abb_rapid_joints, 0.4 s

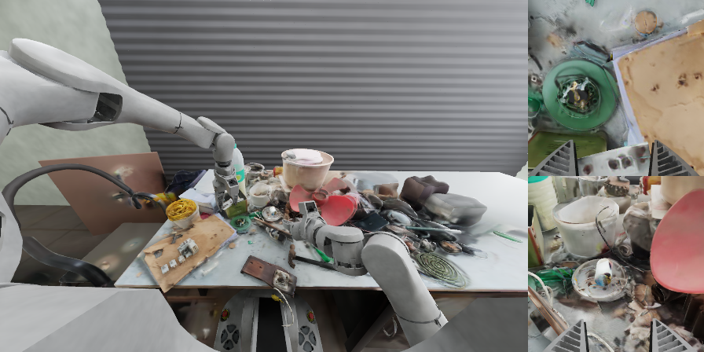R joints -98 -16 -12 -148 41 -72 -34, 253 -89 126, 80 20 -56, 24 -97 -1, 54. L joints -33 34 136 -88 -9 -9 -59, 336 206 141, 16 8 -98, -57 82 -2, 65. Base. Camera -235 25 598, 89 1 -46, 2 -100 1
T_ROB_R: MoveAbsJ [-97.9,-16.2,-11.9,-148.4,41.0,-72.0,-33.9], vmax, fine, tool0;
T_ROB_R: g_MoveTo 53.5;
T_ROB_L: MoveAbsJ [-32.5,34.1,135.8,-88.2,-9.1,-9.4,-58.9], vmax, fine, tool0;
T_ROB_L: g_MoveTo 64.7;
Set_base [0.0,0.0,0.0];

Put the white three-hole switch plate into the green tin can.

T_ROB_R: MoveAbsJ [-111.0,-30.4,1.3,-154.2,47.5,-61.7,-24.2], vmax, fine, tool0;
T_ROB_R: g_MoveTo 54.9;
T_ROB_L: MoveAbsJ [-28.2,27.6,134.2,-74.5,-3.2,-19.0,-55.8], vmax, fine, tool0;
T_ROB_L: g_MoveTo 58.8;
